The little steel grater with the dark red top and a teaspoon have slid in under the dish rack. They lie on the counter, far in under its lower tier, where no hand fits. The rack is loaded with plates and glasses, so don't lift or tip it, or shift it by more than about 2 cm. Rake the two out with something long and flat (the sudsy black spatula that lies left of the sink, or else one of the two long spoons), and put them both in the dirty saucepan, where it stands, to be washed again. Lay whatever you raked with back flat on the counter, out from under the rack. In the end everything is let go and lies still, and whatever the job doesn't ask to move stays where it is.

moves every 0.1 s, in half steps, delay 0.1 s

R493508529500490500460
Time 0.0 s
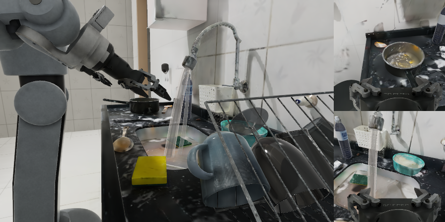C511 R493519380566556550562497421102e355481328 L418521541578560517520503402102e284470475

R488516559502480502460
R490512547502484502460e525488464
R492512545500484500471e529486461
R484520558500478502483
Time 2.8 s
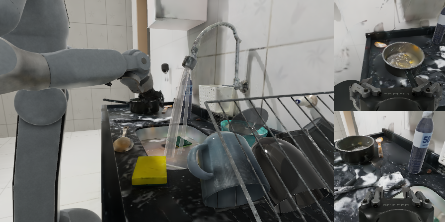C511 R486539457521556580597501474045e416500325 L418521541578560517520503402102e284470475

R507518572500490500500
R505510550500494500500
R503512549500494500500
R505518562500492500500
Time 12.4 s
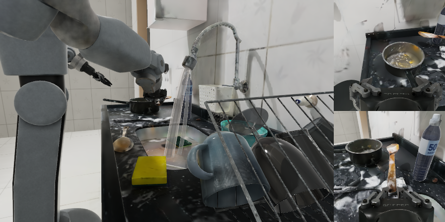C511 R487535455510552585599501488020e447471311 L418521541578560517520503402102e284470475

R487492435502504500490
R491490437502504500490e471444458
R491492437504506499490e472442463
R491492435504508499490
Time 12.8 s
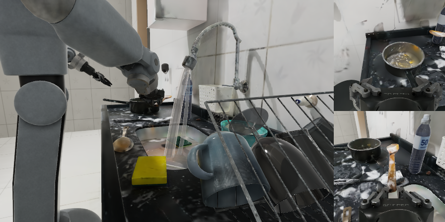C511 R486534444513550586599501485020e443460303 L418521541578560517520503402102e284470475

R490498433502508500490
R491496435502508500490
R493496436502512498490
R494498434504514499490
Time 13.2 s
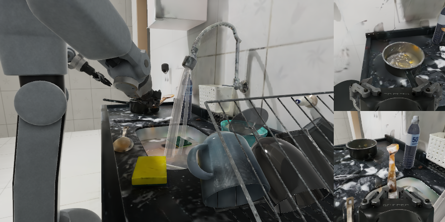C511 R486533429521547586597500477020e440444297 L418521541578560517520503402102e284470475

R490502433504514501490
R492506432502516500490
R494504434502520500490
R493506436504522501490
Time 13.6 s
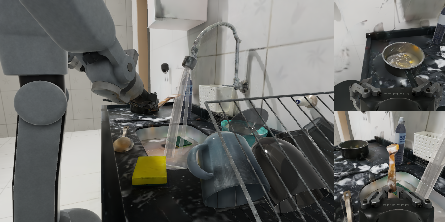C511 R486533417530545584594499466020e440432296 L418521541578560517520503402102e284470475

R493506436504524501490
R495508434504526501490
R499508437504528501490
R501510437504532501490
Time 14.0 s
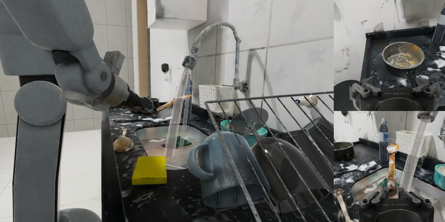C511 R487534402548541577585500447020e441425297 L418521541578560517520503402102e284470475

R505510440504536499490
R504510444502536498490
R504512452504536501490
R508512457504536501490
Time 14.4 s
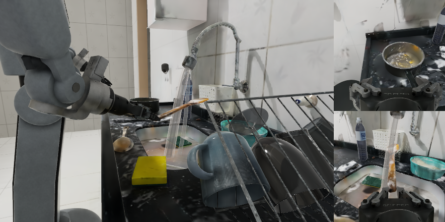C511 R490535390565539564570499429020e441426296 L418521541578560517520503402102e284470475

R511512461504538501490
R513510464504538501490
R513510470504536501490
R515512472502538500490
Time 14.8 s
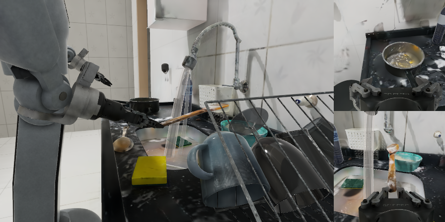C511 R494538380582538542546500411020e439435296 L418521541578560517520503402102e284470475

R517514475502538500490
R522512480502536500490
R528512481502536502490
R529510483504538503490e461570501
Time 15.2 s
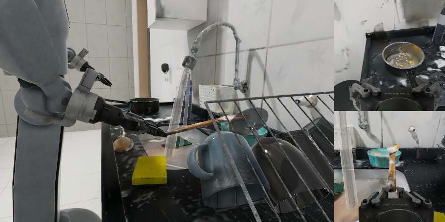C511 R498543372590540518520499402020e435447296 L418521541578560517520503402102e284470475

R531510487504538503490e454578506
R527514483503540505490
R533516486503538507490
R539514489503536507490
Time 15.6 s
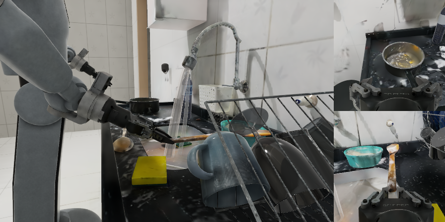C511 R502546369590543496496499400020e429460298 L418521541578560517520503402102e284470475

R540512493503534505490e468582531
R535512496505528505490e466576531
R527512495505524507490
R517506495502514502490
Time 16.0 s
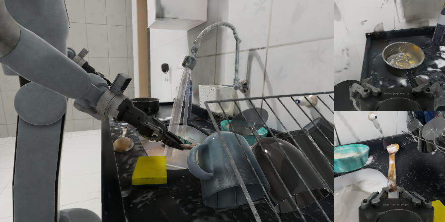C511 R508550366585549478474500403020e424474303 L418521541578560517520503402102e284470475

R518500501502510500490
R514506499503510505490e479532517
R518502499504510503490e473534517
R513506496504510503490
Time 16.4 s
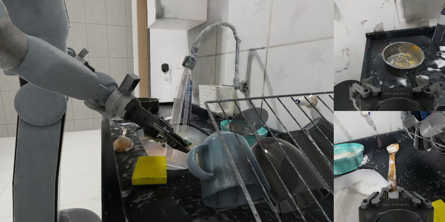C511 R512551366581551471467500406020e422481307 L418521541578560517520503402102e284470475

R511508498503510505490
R514504499501508504490
R516500501502508502490e478532522
R510498500e475526516
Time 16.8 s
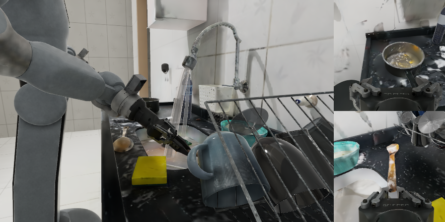C511 R513553365578554468462500408020e420485309 L418521541578560517520503402102e284470475

hold
hold
hold
hold
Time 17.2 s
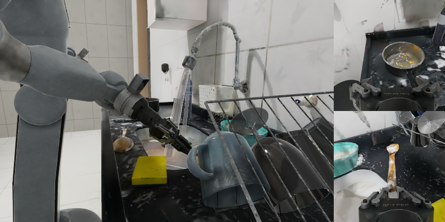C511 R514552365577554466460500408020e417488312 L418521541578560517520503402102e284470475

R501504482502514500490
R501508462502528500490
R504508452502536498490e465554549
R506506452502536498490e457562559
R499512447504538503490
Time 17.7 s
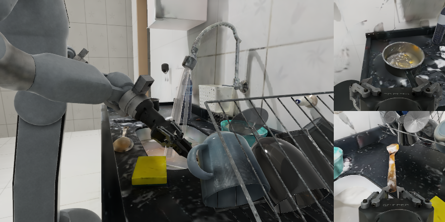C511 R514554358570554453444501417020e413495318 L418521541578560517520503402102e284470475

R502512445502538502490
R506510442502538500490e442572610
R505512440502538500490e458560610
R509510437502538500490
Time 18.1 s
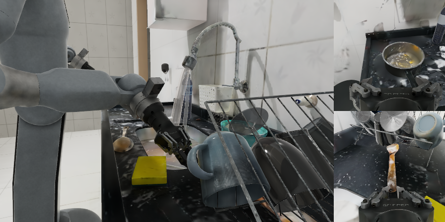C511 R515556344553555436423500437020e404508337 L418521541578560517520503402102e284470475

R511510437502536500490
R514508435500532498490e515528578
R514508435500530498490e521520565
R515508438500522500490
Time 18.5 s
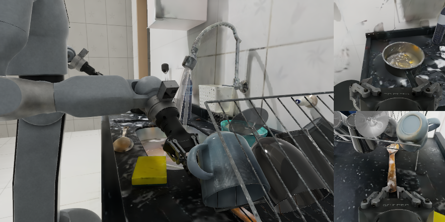C511 R516558331537555426410501456020e404514351 L418521541578560517520503402102e284470475

R519504436500514500490
R519502436500510500490e516504515
R518500442498508500490e513506521
R510502465500506498490
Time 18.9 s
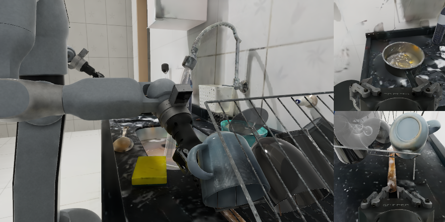C511 R520558320532555423407501462020e407515355 L418521541578560517520503402102e284470475

R511502472500500500490
R515498472500496500490
R513496472500494500490e494500497
R508498477e489500502
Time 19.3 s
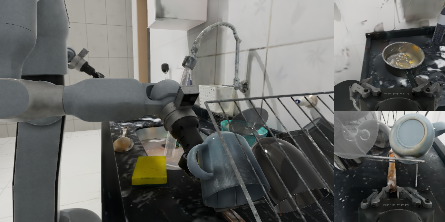C511 R523559314533555423408501461020e407515354 L418521541578560517520503402102e284470475

R504500489500488498490
R509498497500476498490
R504496501498472500490
R503496507498472500490
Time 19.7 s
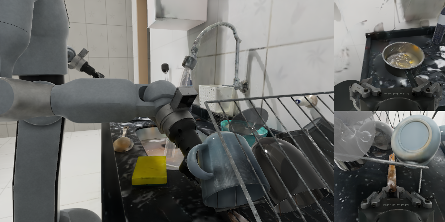C511 R524559313542555428413501451020e403514351 L418521541578560517520503402102e284470475

R500496512498474500490
R500496514500478500490
R500496514500482500490
R501496508500490500490
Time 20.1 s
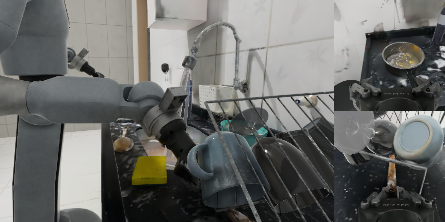C511 R524559315554555436423501436020e396511344 L418521541578560517520503402102e284470475

hold
R504496503
R504496503
R502496502
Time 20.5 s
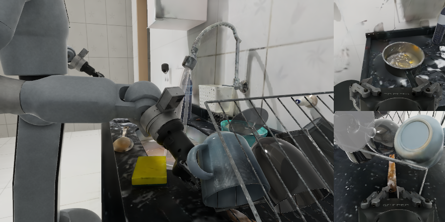C511 R524559316555555437424501435020e394510342 L418521541578560517520503402102e284470475

hold
hold
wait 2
R498488502496500497490
R495478503492502497490
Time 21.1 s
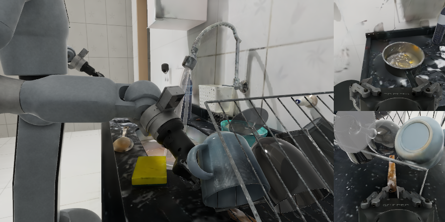C511 R524558316556554437424501435020e394510342 L418521541578560517520503402102e284470475

R499474516494504497490
R507476530496504497490
R532484534499504496490
R553494532500506498490
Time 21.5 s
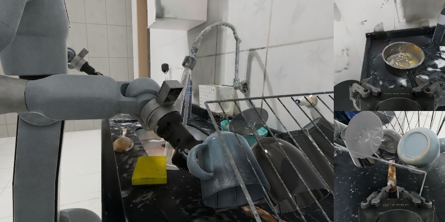C511 R526553320555550433423500436020e398511345 L418521541578560517520503402102e284470475

R563500523502510500490
R566502520502510500490
R564502517500510500490
R562504519500510500490
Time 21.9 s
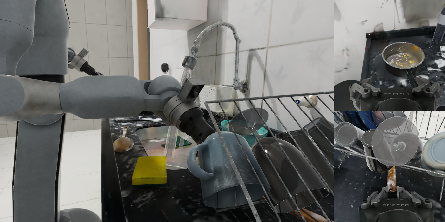C511 R538553324551550430419500441020e412514352 L418521541578560517520503402102e284470475

R564504519500512500490
R564502517500512500490
R566502516502510500490
R565504514502510500490e576488552
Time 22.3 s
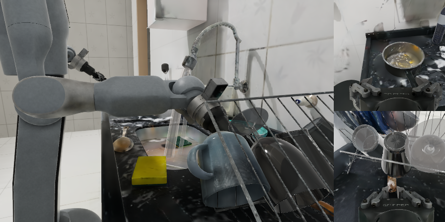C511 R549553326546550427415500447020e426514359 L418521541578560517520503402102e284470475

R564504505502510500490e576484550
R563510501504510503490
R563508489504510503490
R564506485504510503490
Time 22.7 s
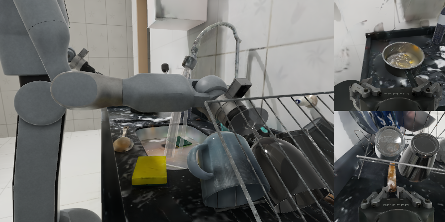C511 R564554327541552425412500452020e443509368 L418521541578560517520503402102e284470475

R561506487502510502490
R561510490502510500490
R539520497504506503490
R519530497
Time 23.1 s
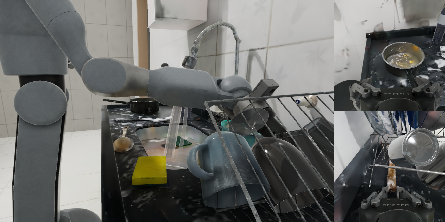C511 R574555326537553424410501457020e456502372 L418521541578560517520503402102e284470475

R501522494502508502490
R495510491500516502490
R495498495500518500490
R489500496502518500490
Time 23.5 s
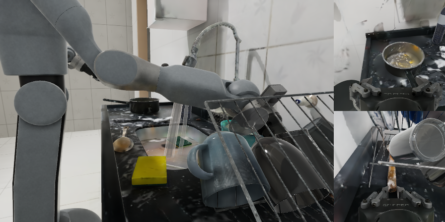C511 R575558324531554422407500464020e463498374 L418521541578560517520503402102e284470475

R478504498502518500490
R476502498502518500490
R475504502500518500490
R473502501500516500490
